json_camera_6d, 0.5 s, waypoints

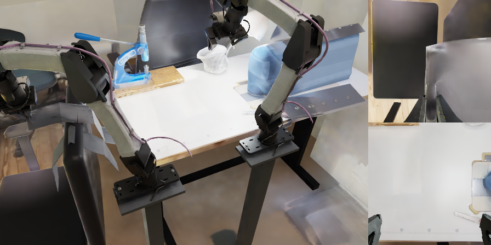R 138 -284 1119, -18 44 88, 91 -25 31, 90. L -490 -26 955, -6 53 85, 95 -23 21, 8. Camera 802, 0 -76 -65
{"right": {"position": [0.138, -0.284, 1.119], "rotation": [-0.362, -0.862, 0.356, 0.915, -0.254, 0.313], "gripper": 0.090}, "left": {"position": [-0.490, -0.026, 0.955], "rotation": [-0.301, -0.820, 0.487, 0.951, -0.226, 0.209], "gripper": 0.008}}

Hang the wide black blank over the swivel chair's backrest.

{"right": {"position": [0.138, -0.284, 1.119], "rotation": [-0.362, -0.862, 0.356, 0.915, -0.255, 0.313], "gripper": 0.090}, "left": {"position": [-0.537, 0.030, 1.004], "rotation": [-0.312, -0.841, 0.441, 0.943, -0.216, 0.255], "gripper": 0.000}}
